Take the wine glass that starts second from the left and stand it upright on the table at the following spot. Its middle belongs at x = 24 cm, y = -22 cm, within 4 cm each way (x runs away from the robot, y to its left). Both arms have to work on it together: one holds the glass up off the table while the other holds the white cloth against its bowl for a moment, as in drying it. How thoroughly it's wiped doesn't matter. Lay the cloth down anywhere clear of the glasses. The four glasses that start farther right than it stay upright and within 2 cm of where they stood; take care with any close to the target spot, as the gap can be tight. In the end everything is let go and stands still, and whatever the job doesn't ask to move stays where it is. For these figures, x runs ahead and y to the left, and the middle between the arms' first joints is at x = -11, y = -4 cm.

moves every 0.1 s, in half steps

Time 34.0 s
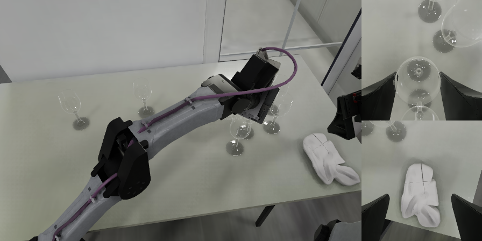C552 R601639358472571565593502538086 L551650379546565561581497442056

L500500500500500500490
hold
hold
L498502502
L498502502500498500525
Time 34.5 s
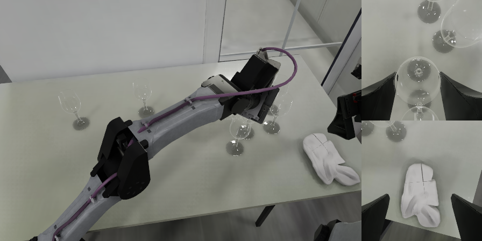C552 R601639358472571565593502538086 L551650379547564561581497441057

L498502504500498500525
L496502504500496502521
L494502506
L494500508502494502500
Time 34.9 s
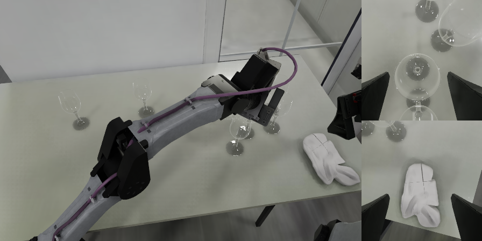C552 R601639358472571565593502538086 L551650378547565560580496440080

L496502508
L496502508
L496502508
L494500508502494502500
L494480508506494500500
L496462508510496499500
